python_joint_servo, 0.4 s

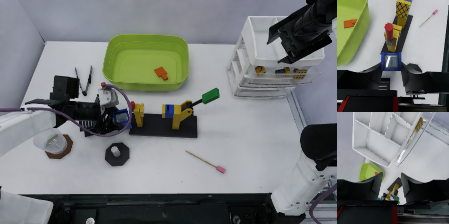R joints -1 113 136 -83 13 60, 429 -328 301, 48 -25 -84, -82 -46 -34, 59. L joints -6 91 48 -16 54 52, 313 155 87, 22 -83 -51, -96 -27 2, 54. Camera -3 6 704, 49 -3 -87, -1 -100 3
right.servo_j([-0.018, 1.966, 2.369, -1.452, 0.232, 1.049])
right.gripper.move(0.059)
left.servo_j([-0.101, 1.587, 0.831, -0.278, 0.948, 0.915])
left.gripper.move(0.054)

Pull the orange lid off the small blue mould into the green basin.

right.servo_j([-0.154, 1.914, 2.271, -1.517, 0.210, 1.170])
right.gripper.move(0.060)
left.servo_j([-0.113, 1.646, 0.745, -0.112, 0.936, 0.906])
left.gripper.move(0.012)
